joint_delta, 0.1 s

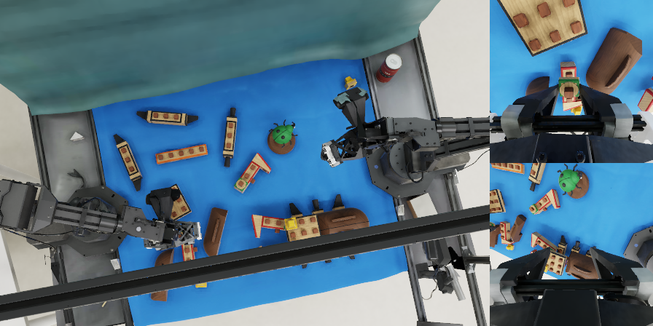R joints -9 -37 28 0 75 78, 23 -224 274, 6 33 -94, 23 -92 -31, 66. L joints -20 -15 47 -3 48 -108, -99 220 90, -5 -13 -99, -1 -99 13, 30. Camera -193 47 1399, 20 -3 -98, -18 -98 0

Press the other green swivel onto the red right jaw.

R501515503499502498501 L503522524493457508470
